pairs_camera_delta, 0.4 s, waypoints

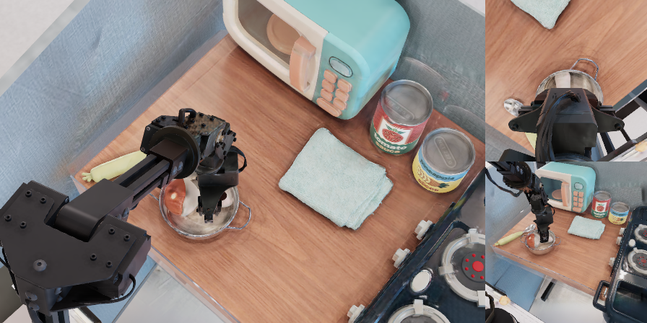R -41 38 893, 0 43 90, 4 90 -43, 37. Camera 864, 0 -43 -90

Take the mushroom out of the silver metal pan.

position x=+0 y=+9 z=+16 rotation rx=-1.0 ry=-0.6 rz=+0.2 grip=-1
